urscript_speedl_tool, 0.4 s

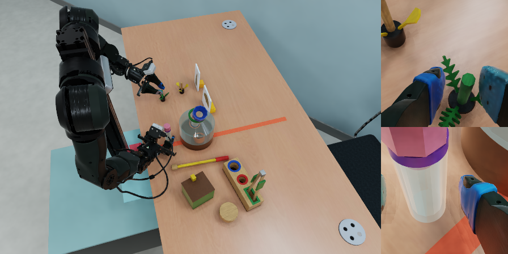R -92 897 583, 46 36 81, 87 0 -50, 44. L -125 858 791, 84 49 -22, -25 0 -97, 21. Camera 922, 0 82 57, 100 0 0

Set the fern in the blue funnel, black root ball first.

speedl(in_tool([0.000, 0.000, 0.000, 0.00, 0.00, 0.00]), a=5) # right
rq_move(131) # right
speedl(in_tool([-0.003, -0.001, 0.009, 0.01, 0.00, 0.00]), a=5) # left
rq_move(242) # left
